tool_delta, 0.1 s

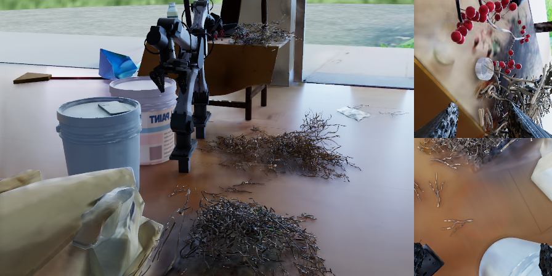R -125 420 1806, 17 85 -49, -76 -21 -62, 94. L 57 323 2739, 49 54 69, 54 -80 25, 41. Camera 820, 0 32 95, 100 1 0

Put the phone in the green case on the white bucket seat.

R489529501494506503500 L524511492497506489499
